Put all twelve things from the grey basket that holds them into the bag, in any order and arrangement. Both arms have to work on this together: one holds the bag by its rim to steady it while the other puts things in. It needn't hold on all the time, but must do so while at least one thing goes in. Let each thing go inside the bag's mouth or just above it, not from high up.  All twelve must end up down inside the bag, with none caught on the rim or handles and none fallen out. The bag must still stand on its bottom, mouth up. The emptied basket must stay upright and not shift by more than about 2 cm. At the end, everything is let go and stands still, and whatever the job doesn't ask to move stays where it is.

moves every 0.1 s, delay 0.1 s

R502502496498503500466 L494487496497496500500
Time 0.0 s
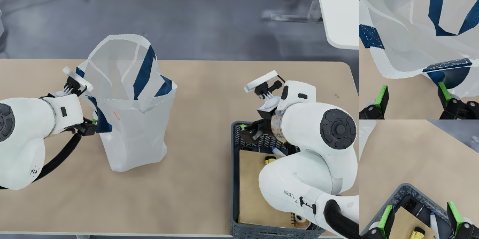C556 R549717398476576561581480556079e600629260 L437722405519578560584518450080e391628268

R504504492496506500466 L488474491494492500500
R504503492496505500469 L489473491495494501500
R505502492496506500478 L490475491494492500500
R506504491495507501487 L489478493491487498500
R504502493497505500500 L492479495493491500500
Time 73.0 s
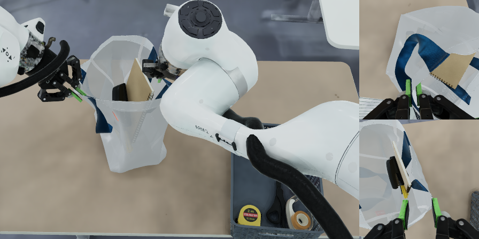C556 R496689407484589543599515505036e584630289 L439708409543590509565462566007e395628285

R530504479497503497500
R529505479498503497500
R529507479497503497500
R529508480497503498500
R529509480497503497500
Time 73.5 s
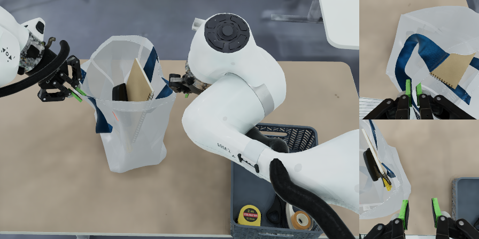C556 R512691397492591541599510498036e589628276 L439708409543590509565462566007e395628285

R528510480497503497500
R528511480496503497500
R527512480496503497500
R527514481497503497500
R527515481497503497500
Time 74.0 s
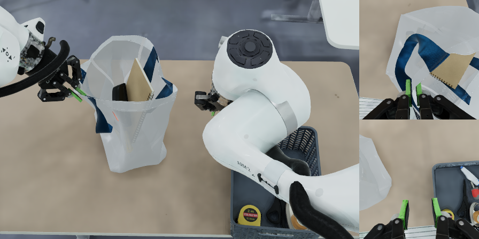C556 R527697387500593536600504491036e593629265 L439708409543590509565462566007e395628285

R527516481497504497500
R526516481496504497500
R525517482496503497500
R526517482496503497500
R525518482497504498500
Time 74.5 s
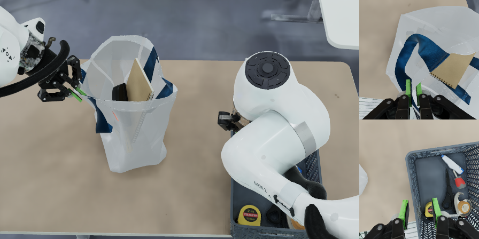C556 R542705378508595530599497484036e595630256 L439708409543590509565462566007e395628285

R525519482497504498500
R524520482496504497500
R524520483496504497500
R522521484497504497500
R522522483497503498500
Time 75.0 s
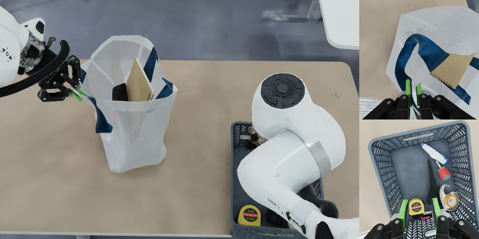C556 R555715370515596524597491476036e597632249 L439708409543590509565462566007e395628285

R522523483497503498500
R520524486497503498500
R518526486497503498500
R515525487497503498500
R510515492
